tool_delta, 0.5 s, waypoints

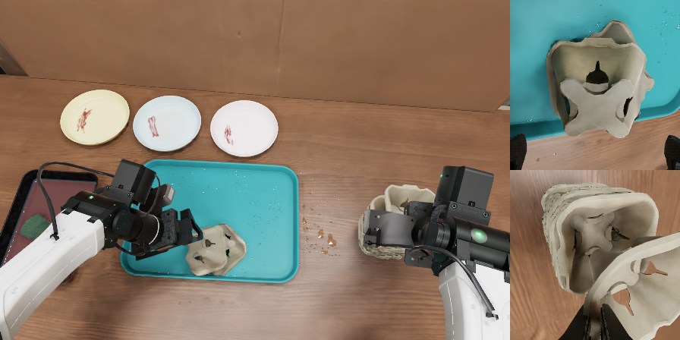R 301 633 218, 18 91 39, 10 -41 91, 8. L -137 738 229, 48 87 7, 87 -49 13, 86. Camera 847, 2 88 47, 100 -2 0

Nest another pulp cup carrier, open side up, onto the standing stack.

R511487533493501503492 L500501545499501500501
